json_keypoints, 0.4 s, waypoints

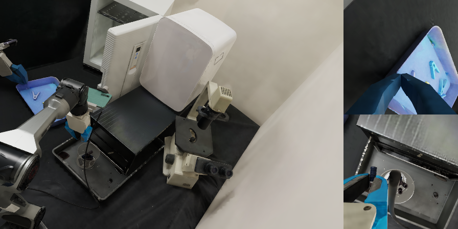R 291 -158 122, 26 11 -96, 38 -92 0, 11. L 329 276 47, 46 -37 -81, 53 -61 59, 0. Camera -109 -565 900, 71 23 -67, 57 -75 35
{"right": {"points": [259.8, -170.5, 237.1, 284.7, -143.4, 121.8, 296.4, -171.7, 121.8]}, "left": {"points": [273.7, 320.6, 143.9, 334.3, 269.9, 53.1, 323.7, 282.1, 41.4]}}

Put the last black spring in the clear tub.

{"right": {"points": [274.9, -209.8, 193.7, 290.4, -196.0, 75.1, 295.1, -215.5, 75.1]}, "left": {"points": [273.2, 321.6, 141.9, 332.5, 271.4, 49.9, 321.9, 283.9, 38.4]}}
